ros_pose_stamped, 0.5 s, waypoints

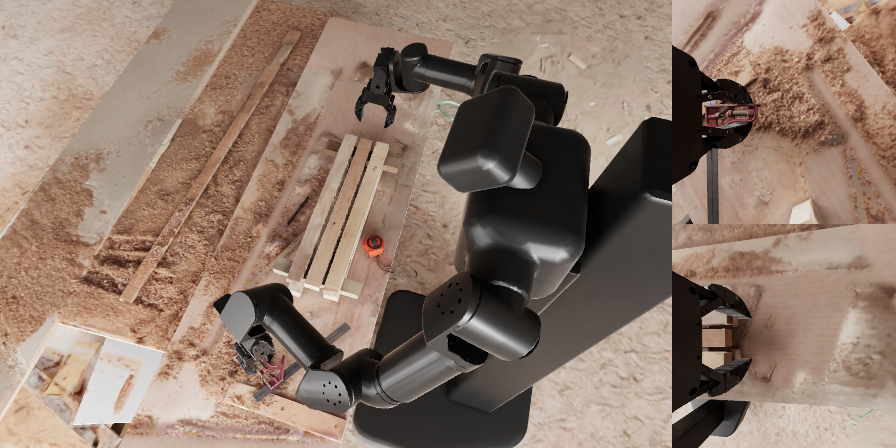R 356 -567 107, 6 0 -100, -100 1 -6, 76. L 434 262 37, 1 4 -100, -54 -84 -4, 34. Camera 145 522 1329, 15 -48 -86, -95 -30 0
right_pose: {position: {x: 0.3564, y: -0.5666, z: 0.1066}, orientation: {x: -0.704, y: 0.710, z: -0.021, w: 0.023}}
right_gripper: {position: 0.0758}
left_pose: {position: {x: 0.4340, y: 0.2620, z: 0.0368}, orientation: {x: -0.959, y: 0.284, z: 0.000, w: 0.019}}
left_gripper: {position: 0.0339}

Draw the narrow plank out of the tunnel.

right_pose: {position: {x: 0.3565, y: -0.5665, z: 0.1066}, orientation: {x: -0.704, y: 0.709, z: -0.021, w: 0.022}}
right_gripper: {position: 0.0752}
left_pose: {position: {x: 0.4294, y: 0.2883, z: 0.0346}, orientation: {x: -0.995, y: 0.100, z: 0.001, w: 0.026}}
left_gripper: {position: 0.0000}
